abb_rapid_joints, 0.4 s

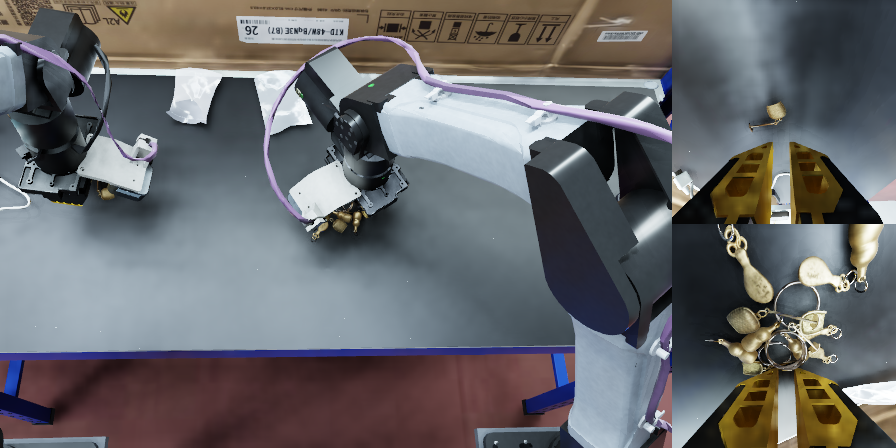R joints 36 121 82 -45 9 -87, 344 -88 14, 17 -6 -98, 83 54 11, 11. L joints -10 111 71 -51 -7 86, 337 274 28, 1 12 -99, -100 9 0, 12. Camera 0 3 704, 39 -7 -92, -2 -100 7
T_ROB_R: MoveAbsJ [36.4,121.3,82.1,-45.2,8.6,-86.6], vmax, fine, tool0;
T_ROB_R: g_MoveTo 11.0;
T_ROB_L: MoveAbsJ [-9.6,111.0,71.2,-50.7,-6.9,85.9], vmax, fine, tool0;
T_ROB_L: g_MoveTo 11.7;

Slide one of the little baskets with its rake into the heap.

T_ROB_R: MoveAbsJ [36.3,120.7,83.6,-48.0,8.5,-85.0], vmax, fine, tool0;
T_ROB_R: g_MoveTo 10.8;
T_ROB_L: MoveAbsJ [-10.0,112.2,71.0,-49.7,-7.2,85.0], vmax, fine, tool0;
T_ROB_L: g_MoveTo 10.6;
